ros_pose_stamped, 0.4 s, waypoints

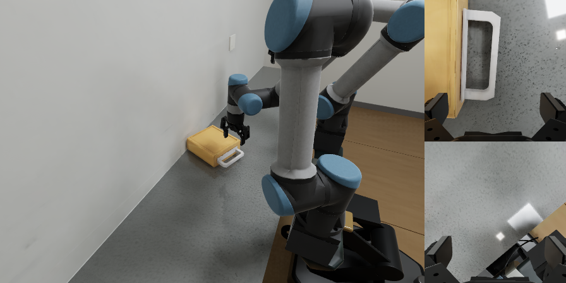R 323 -333 422, -1 1 -100, -67 -74 0, 85. L 401 81 168, 0 -1 -100, -96 26 0, 85. Camera 104 918 798, 35 -73 -59, -90 -44 0
right_pose: {position: {x: 0.3234, y: -0.3332, z: 0.4218}, orientation: {x: -0.933, y: 0.360, z: 0.009, w: 0.003}}
right_gripper: {position: 0.0850}
left_pose: {position: {x: 0.4007, y: 0.0809, z: 0.1675}, orientation: {x: 0.607, y: -0.795, z: 0.003, w: 0.000}}
left_gripper: {position: 0.0849}

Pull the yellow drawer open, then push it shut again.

right_pose: {position: {x: 0.3233, y: -0.3332, z: 0.4217}, orientation: {x: -0.933, y: 0.360, z: 0.009, w: 0.003}}
left_pose: {position: {x: 0.3910, y: 0.0697, z: 0.1441}, orientation: {x: 0.572, y: -0.820, z: -0.001, w: -0.001}}
